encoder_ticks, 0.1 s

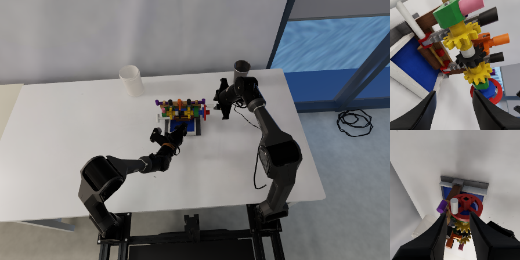R joints 15 106 -95 19 62 95, 426 -142 211, 33 35 -88, -94 3 -34, 30. L joints -48 104 -43 -36 -39 -52, 366 14 120, 84 -38 -39, 20 -45 87, 50. Camera -124 -39 979, 49 0 -87, -5 -100 -3
2216,3252,964,2266,2755,3125,30,1498,3232,1555,1644,1607,1462,50

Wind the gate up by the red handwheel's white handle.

2228,3270,958,2248,2731,3153,30,1498,3232,1555,1644,1607,1462,50
